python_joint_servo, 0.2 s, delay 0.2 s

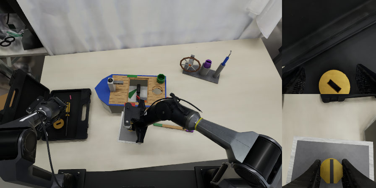R joints 42 93 -61 34 41 -61, 205 32 182, 3 56 -83, 100 -6 0, 25. L joints 3 100 -43 48 41 -98, 279 419 76, 8 50 -86, 89 -42 -16, 65. Camera 0 -11 866, 45 0 -90, -3 -100 -1
right.servo_j([0.728, 1.630, -1.067, 0.589, 0.717, -1.061])
right.gripper.move(0.025)
left.servo_j([0.055, 1.750, -0.747, 0.842, 0.722, -1.708])
left.gripper.move(0.065)

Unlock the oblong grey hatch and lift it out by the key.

right.servo_j([0.814, 1.854, -0.944, 0.919, 0.409, -1.398])
right.gripper.move(0.000)
